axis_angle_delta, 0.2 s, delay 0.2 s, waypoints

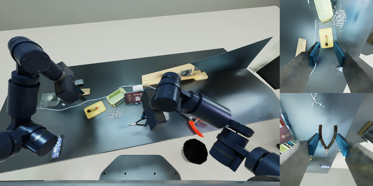R 396 -22 91, -6 25 -97, -97 -26 0, 37. L 493 279 170, 7 -18 -98, -92 -40 1, 31. Base. Head 0 57. Camera 157 -1 720, 54 0 -84, 0 -100 0

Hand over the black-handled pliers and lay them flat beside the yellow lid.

right position: 1.0 0.8 1.0; rotation: 0.01 -0.03 1.00 8.8; gripper: 2.0
left position: 0.0 0.1 0.0; rotation: 0.00 -0.40 -0.92 0.5; gripper: 3.1
base: 0.0 0.0 0.0
head: 0.0 -0.3
